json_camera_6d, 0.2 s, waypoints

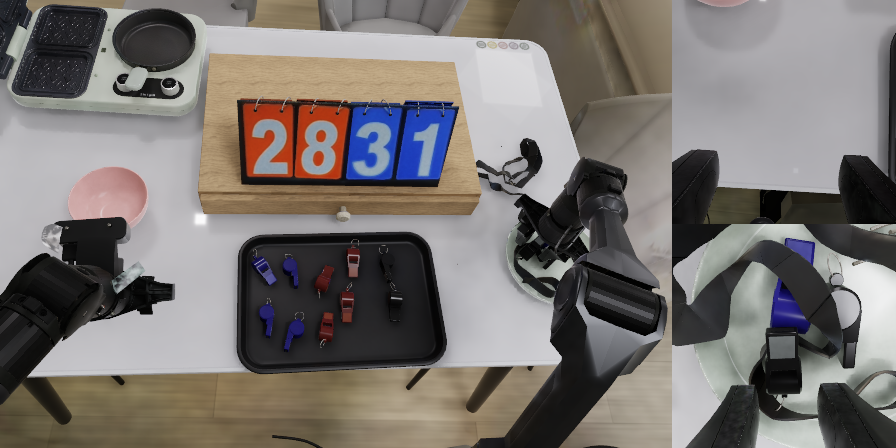R 357 39 950, -6 46 89, 65 69 -32, 29. L -283 87 687, -11 9 99, 99 1 11, 59. Camera 869, 10 -47 -88
{"right": {"position": [0.357, 0.039, 0.950], "rotation": [0.760, -0.556, 0.336, 0.648, 0.692, -0.318], "gripper": 0.029}, "left": {"position": [-0.283, 0.087, 0.687], "rotation": [-0.001, -0.996, 0.088, 0.993, 0.009, 0.114], "gripper": 0.059}}

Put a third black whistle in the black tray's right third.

{"right": {"position": [0.356, 0.048, 0.970], "rotation": [0.759, -0.556, 0.338, 0.648, 0.692, -0.318], "gripper": 0.029}, "left": {"position": [-0.282, 0.087, 0.687], "rotation": [-0.001, -0.996, 0.089, 0.993, 0.009, 0.114], "gripper": 0.060}}
